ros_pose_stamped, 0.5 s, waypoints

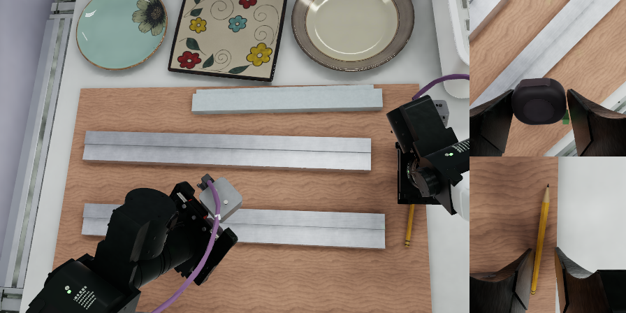R 329 -176 26, 27 -7 -96, -1 -100 7, 23. L 235 151 132, 46 -45 -77, -71 -71 -1, 58. Camera 148 -3 841, 28 16 -95, 5 -99 -15
right_pose: {position: {x: 0.3287, y: -0.1758, z: 0.0259}, orientation: {x: 0.990, y: -0.002, z: 0.134, w: 0.036}}
right_gripper: {position: 0.0234}
left_pose: {position: {x: 0.2349, y: 0.1512, z: 0.1316}, orientation: {x: 0.868, y: -0.362, z: 0.315, w: 0.127}}
left_gripper: {position: 0.0585}

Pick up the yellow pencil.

right_pose: {position: {x: 0.3563, y: -0.1564, z: 0.0546}, orientation: {x: 0.897, y: -0.012, z: 0.442, w: 0.011}}
right_gripper: {position: 0.0232}
left_pose: {position: {x: 0.2348, y: 0.1512, z: 0.1315}, orientation: {x: 0.868, y: -0.362, z: 0.315, w: 0.127}}
left_gripper: {position: 0.0379}
